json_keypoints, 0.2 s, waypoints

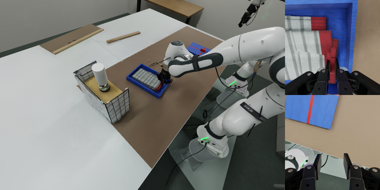R 311 -571 328, 0 0 -100, 34 -94 0, 40. L 490 379 52, 0 0 -100, -99 -11 0, 12. Camera 264 981 717, 32 -49 -81, -74 -66 11
{"right": {"points": [310.7, -570.9, 447.5, 300.6, -542.6, 327.5, 321.2, -599.1, 327.5]}, "left": {"points": [490.6, 378.9, 172.0, 474.3, 377.0, 52.1, 505.8, 380.6, 51.9]}}

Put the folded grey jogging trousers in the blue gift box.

{"right": {"points": [310.5, -570.6, 446.8, 300.2, -542.2, 326.9, 320.8, -598.7, 326.8]}, "left": {"points": [485.1, 383.0, 169.4, 475.1, 381.1, 49.4, 494.9, 383.9, 49.4]}}
